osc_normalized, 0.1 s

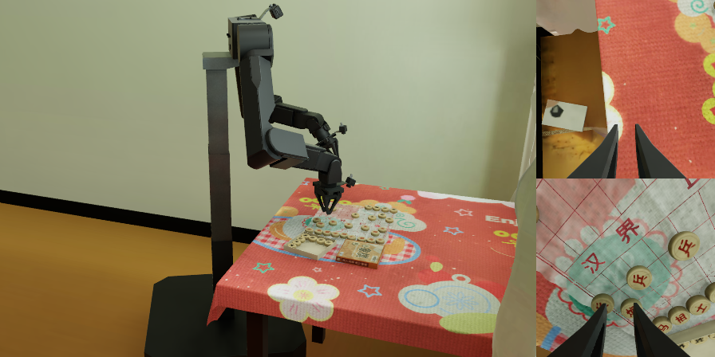R 353 -276 52, -2 0 -100, 34 -94 0, 24. L 472 104 111, 47 -31 -83, -54 -84 0, 16. Base. Camera -52 -1969 797, 11 93 -34, 99 -12 0

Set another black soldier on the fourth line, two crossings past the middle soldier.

[-0.055, -0.157, 0.023, 0.004, -0.024, 0.110, 0.63, 0.000, 0.000, 0.000, 0.000, 0.000, 0.000, 0.68, 0.000, 0.000, 0.000]
